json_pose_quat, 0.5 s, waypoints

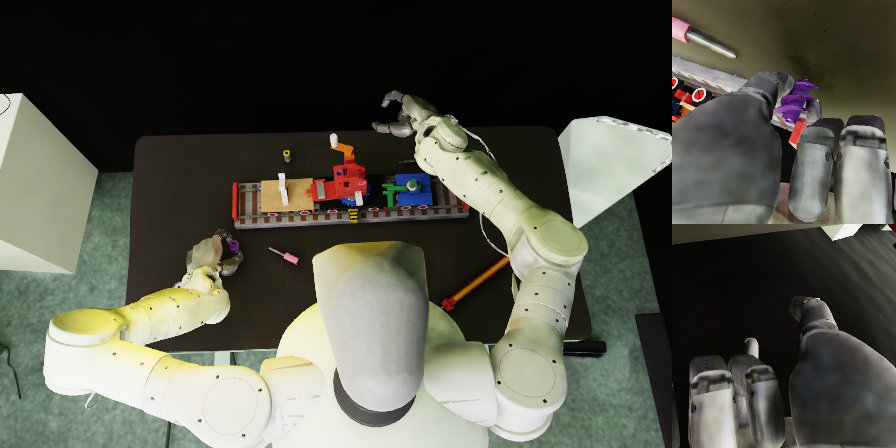R 656 -92 178, 29 70 -65, -89 46 9, 53, tips -37 -65 203, -34 -125 203, -15 -76 99, 4 -80 92, 22 -87 79. L 390 308 26, 30 -40 -86, 81 58 2, 24, tips -33 88 193, -32 120 193, -12 79 97, 5 80 91, 24 86 80. Camera 3 52 1301, 32 -1 -95, -7 -100 -1
{"right": {"position": [0.656, -0.092, 0.178], "rotation": [0.332, -0.457, 0.786, 0.251], "gripper": 0.053, "thumb": [-0.037, -0.065, 0.203], "index": [-0.034, -0.125, 0.203], "middle": [-0.015, -0.076, 0.099], "ring": [0.004, -0.080, 0.092], "little": [0.022, -0.087, 0.079]}, "left": {"position": [0.390, 0.308, 0.026], "rotation": [0.235, 0.443, 0.858, -0.112], "gripper": 0.024, "thumb": [-0.033, 0.088, 0.193], "index": [-0.032, 0.120, 0.193], "middle": [-0.012, 0.079, 0.097], "ring": [0.005, 0.080, 0.091], "little": [0.024, 0.086, 0.080]}}

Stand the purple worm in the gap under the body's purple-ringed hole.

{"right": {"position": [0.625, -0.040, 0.156], "rotation": [0.268, -0.585, 0.731, 0.226], "gripper": 0.054, "thumb": [-0.037, -0.066, 0.203], "index": [-0.034, -0.125, 0.202], "middle": [-0.015, -0.076, 0.100]}, "left": {"position": [0.408, 0.275, 0.127], "rotation": [0.224, 0.490, 0.833, -0.128], "gripper": 0.011, "thumb": [-0.033, 0.088, 0.194]}}
